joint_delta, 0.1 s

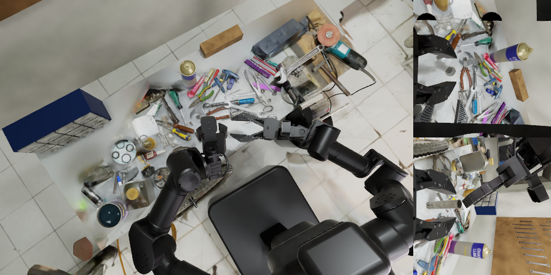R joints 4 -35 18 -120 -28 18 24, 458 -24 161, 55 80 -21, 82 -57 -2, 56. L joints -64 41 -60 -106 127 55 70, 496 52 176, 45 -21 -87, -41 -91 1, 58. Camera 397 134 1110, 8 -5 -100, -49 -87 0

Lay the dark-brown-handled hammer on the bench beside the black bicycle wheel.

R487466453440451619462491 L502551518449538501515501
